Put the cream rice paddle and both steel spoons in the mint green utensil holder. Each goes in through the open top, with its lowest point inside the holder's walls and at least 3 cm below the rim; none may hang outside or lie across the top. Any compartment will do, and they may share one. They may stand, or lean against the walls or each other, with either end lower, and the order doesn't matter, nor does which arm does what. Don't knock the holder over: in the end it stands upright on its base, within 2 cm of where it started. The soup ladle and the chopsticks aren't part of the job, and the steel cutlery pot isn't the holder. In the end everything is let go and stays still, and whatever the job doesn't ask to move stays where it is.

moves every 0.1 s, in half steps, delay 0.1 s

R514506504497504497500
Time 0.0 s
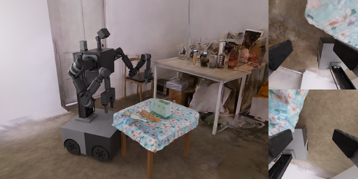C520 R450678623502600502464502407086e407652607 L537681811495600500471498404086e503651841

R524514508497508497495
R552526515493516492486e508492499
R578534521489522487489e517494507
R597544529485526482487
R614550534482532479489
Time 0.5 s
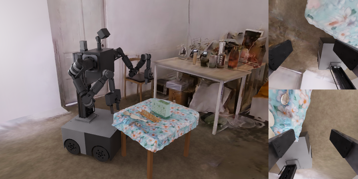C520 R465684626512599493450500413071e411651610 L537681811495600500471498404086e503651841

R616550533483534481487
R616550533483534481489
R608552529483530481489
R597556529486528484492
R571552519490522489500
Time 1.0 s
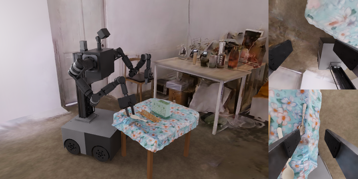C520 R497697635526592471426500433050e424653624 L537681811495600500471498404086e503651841

R545546514491514493500
R521534512497506497500
R503526503
R496516499
R494508500
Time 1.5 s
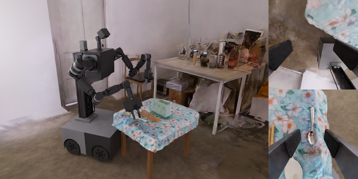C520 R507705638529589464420502440048e429653632 L537681811495600500471498404086e503651841

R493506498
R493506498
R494506500
R494506500
R496502499
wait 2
R500508500
R500516500
R501530502498502501500
R499540504
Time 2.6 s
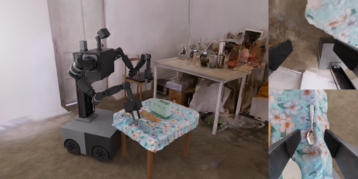C520 R507708638528589464420501440048e428654633 L537681811495600500471498404086e503651841

R500544506
R501548504
R501540504
R499530503
R499520503499500498477
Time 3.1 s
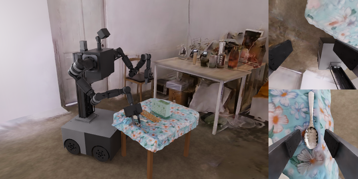C520 R507719639528589463419500441048e427656635 L537681811495600500471498404086e503651841

R500510500500500500477
R500504500500500500492
R500502500500500500493
R500500500500500500493
R499500503500500500493
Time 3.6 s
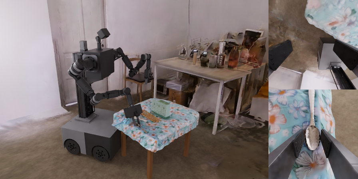C520 R507721638528588462419501441033e426656636 L537681811495600500471498404086e503651841

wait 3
R500490500
R500480500
R511460507509508497490
R521442512517516494490
R538422523528530490504
R549410531538540487500
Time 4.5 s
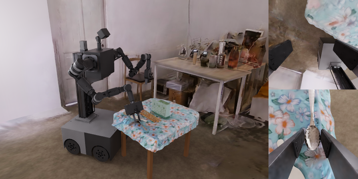C520 R510712640527591469414508449033e429653635 L537681811495600500471498404086e503651841

R563402539545548484490
R569402543549552483490
R571398545551554482504
R570396543551554482500
R570404543553554481490
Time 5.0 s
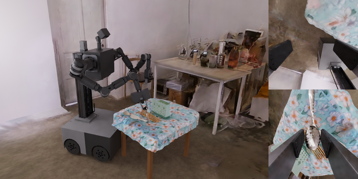C520 R527686651534594497406534505032e441642639 L537681811495600500471498404086e503651841

R573408544553554481490
R576420547551554482504
R576434547551554482500e512482504
R579448548551554482490e506492506
R583460549550552480490
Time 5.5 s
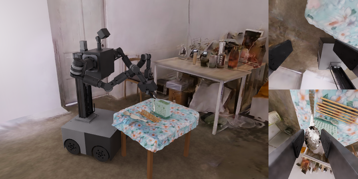C520 R547664664555582519432529568032e447635643 L537681811495600500471498404086e503651841

R586464552550554480504
R586468550551554482500
R571474545543546485490e504496524
R562474537538540487490e506490517
R545482524524528489504
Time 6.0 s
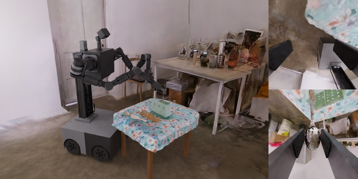C520 R569655676577561520477497597032e448635651 L537681811495600500471498404086e503651841

R528488518514518493500
R513496508508508497490
R503498503e502494489
R500500500500500500504e502496487
hold
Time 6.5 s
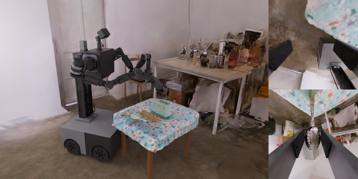C520 R573654680581556517488487598032e449634653 L537681811495600500471498404086e503651841

R500500500500500500490
hold
R500500500500500500504
hold
R498510501500500500490
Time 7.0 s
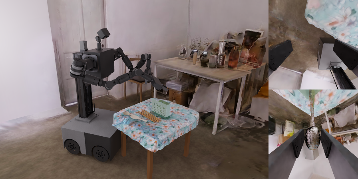C520 R574654679581556517488487598032e449634653 L537681811495600500471498404086e503651841

R498522501
R498546501501500502504
R497564499e488518485
R497582499503500501490e486520484
R499590498
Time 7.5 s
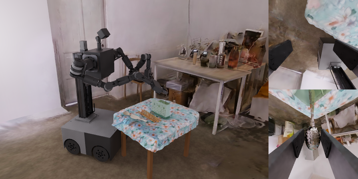C520 R573663680581556518488487598032e447637652 L537681811495600500471498404086e503651841

R497582499500500500504
R498566501
R500546500500500500490
R501528502
R501514502500500500514e502494489
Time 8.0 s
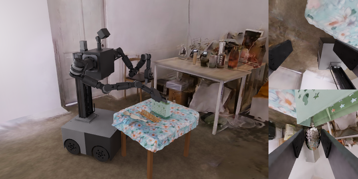C520 R573682679581556518489485598032e444641653 L537681811495600500471498404086e503651841

R498506501500500500513e502492482
hold
hold
hold
hold
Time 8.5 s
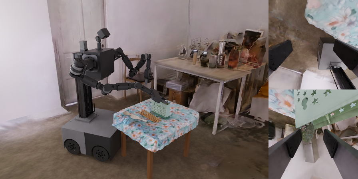C520 R573684679581556518488486598045e444641651 L537681811495600500471498404086e503651841

hold
hold
R490494497
R482486496
R465478491496496499500
R450476486492492501500
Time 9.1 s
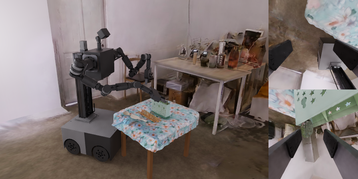C520 R570680680581556519487486598045e442643648 L537681811495600500471498404086e503651841

R444480486484478502500e478508433
R442486487474466505500e485496427
R445506482462456507500
R451514481456448507500
R450518484454444508500
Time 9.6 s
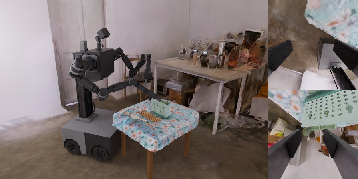C520 R555679676572564526458510590045e438643633 L537681811495600500471498404086e503651841

R452518483453442506500
R452518485454442508500
R453518487454442508500e515480501
R454520489455442505500e513488512
R452526490454442508500
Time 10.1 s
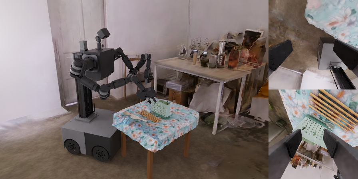C520 R542683671551581527418538542045e441635627 L537681811495600500471498404086e503651841

R453530487454442508500
R455534486453442506500
R452540485451442507500e504508524
R452540485451442507500e501518527
R455538486453442506500
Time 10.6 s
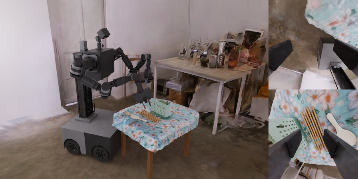C520 R530693668534593510410536473045e444632630 L537681811495600500471498404086e503651841

R452540485451440507500
R457542486455446505495
R461546486460450506495e487534517
R471542489470464504500e484538521
R479540495480476503500
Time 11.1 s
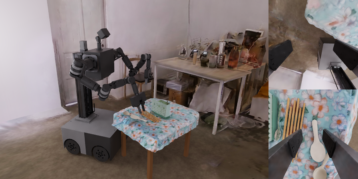C520 R518705665529595487437509423041e443637634 L537681811495600500471498404086e503651841

R488530496488486502500
R496520499496496501500
R498510501
Re493510505
Re495510504
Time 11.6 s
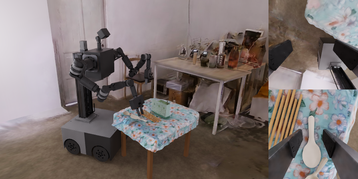C520 R516710664530594482444502417041e441640635 L537681811495600500471498404086e503651841

hold
hold
hold
R502506499500500500494
R504512499499498498494
R506520500501498497489
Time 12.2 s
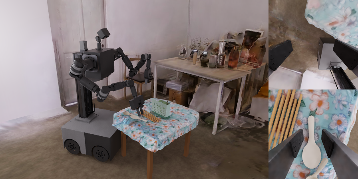C520 R516711664530594482444502417037e441641636 L537681811495600500471498404086e503651841

R508528499502500499490
R508532499
R508532497501498497500
R503526501e489518510
R501520502e492514513
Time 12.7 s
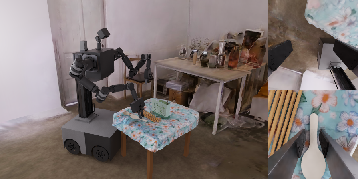C520 R518718664532593484445504417027e439644638 L537681811495600500471498404086e503651841

R499514498
R500508500
hold
hold
hold
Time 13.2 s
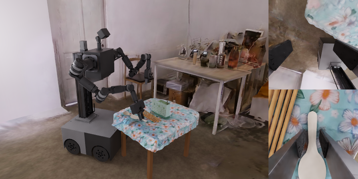C520 R518721664532593484445504417027e438645639 L537681811495600500471498404086e503651841

hold
R500504500
R500504500
R500504500
R500504500
R500506500
R500506500
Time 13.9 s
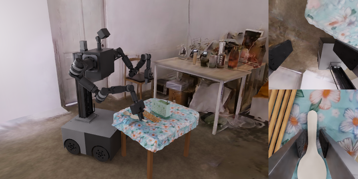C520 R518722664532593484445504417027e438646639 L537681811495600500471498404086e503651841

R500500500
R500500500
R494506502
R496498501
hold
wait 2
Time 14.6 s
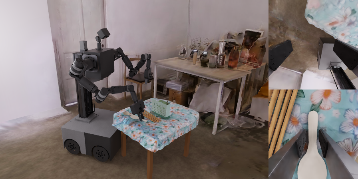C520 R518722664532593484446504416026e438646639 L537681811495600500471498404086e503651841

hold
R500500500500500500486
R500500500500500500486
R500500500500500500495
hold
R501496504
R503494508500504500506
R506494517500508500500
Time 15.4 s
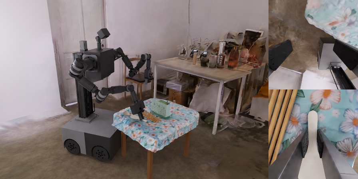C520 R518721664532593484445504417017e438646640 L537681811495600500471498404086e503651841

R509492526500510500500
R510496528500512500500
R509502531500512500500
R506502523500508500500
R505502513
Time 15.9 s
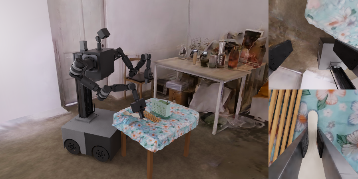C520 R520721670530593480437504423017e441644648 L537681811495600500471498404086e503651841

R502502506500502500514
R501500502500502500511
R501494502500500500507
R498488501
R493482505499500498512
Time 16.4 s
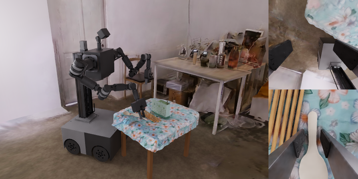C520 R520721672529593480436504424032e442643650 L537681811495600500471498404086e503651841

R488478513499500498510
R479482518497500499512e500496489
R472484523497500499510e499500492
R466488525496500499513
R464490530497502497511
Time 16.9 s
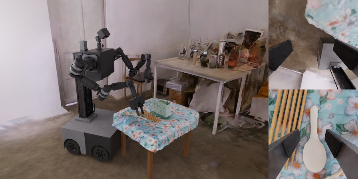C520 R515715676531593478435504424056e442643648 L537681811495600500471498404086e503651841

R464492530497500497513
R467492527495500498510
R474494522
R481496517
R489496510
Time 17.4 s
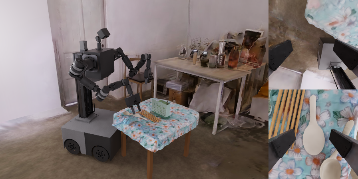C520 R507713683532591475434503425073e440646650 L537681811495600500471498404086e503651841

R496498506
Re507492495
Re507492495
hold
hold
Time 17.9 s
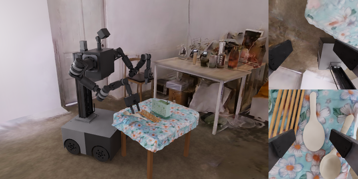C520 R506713685532591475435503424073e440645651 L537681811495600500471498404086e503651841

hold
R500504500494500502500
R499508498491498505500
R500514500490498508500
R500520500490498508500
R501520502494498506500
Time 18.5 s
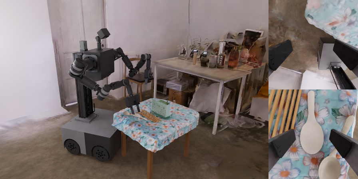C520 R506716684529591469435495424073e441644654 L537681811495600500471498404086e503651841

R501518502495500504500
R500514500
R500510500
R500504500e508490497
Re508490497
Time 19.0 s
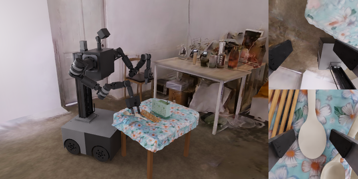C520 R506719684527590467435491424073e442643659 L537681811495600500471498404086e503651841

hold
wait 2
R500502500
R500504500
R500504500
R500504500
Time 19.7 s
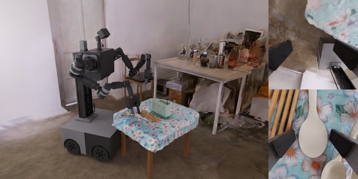C520 R506720684527590467436491424073e443643658 L537681811495600500471498404086e503651841

R501504502
R500504500
R500500500
R500500500
R499500498
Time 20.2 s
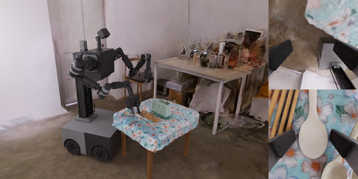C520 R506720684527590467436491424073e442643659 L537681811495600500471498404086e503651841

R498498501
hold
hold
R499500498500500500482
R499500498500500500482
